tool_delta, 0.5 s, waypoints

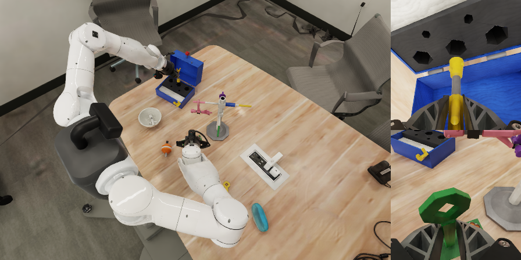R -20 1023 567, -1 61 79, 100 2 0, 14. L -105 998 975, 47 82 34, -57 -1 82, 13. Camera 1146, 0 86 51, 100 0 0

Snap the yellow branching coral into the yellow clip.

R468602432448496539493 L500501500500500500493
